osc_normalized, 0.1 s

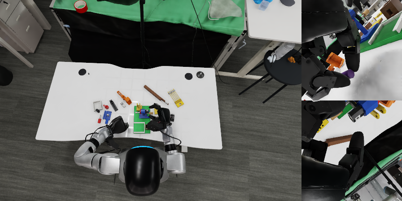R 297 -34 110, 36 72 -60, 87 -3 49, 41, tips 3 61 135, 0 110 130, -42 45 65. L 243 161 26, 57 10 -81, -15 99 2, 13, tips 16 -75 124, 14 -93 129, -36 -43 61. Camera -3 -33 1091, 36 0 -93, -2 -100 0

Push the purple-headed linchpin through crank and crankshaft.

[0.000, 0.000, 0.000, 0.000, 0.000, 0.000, 0.05, 0.000, 0.000, 0.000, 0.000, 0.000, 0.000, 0.000, 0.000, 0.000, 0.000, 0.000, 0.013, 0.000, 0.000, 0.000, 1.00, 0.000, 0.000, 0.000, 0.000, 0.000, 0.000, 0.000, 0.000, 0.000]
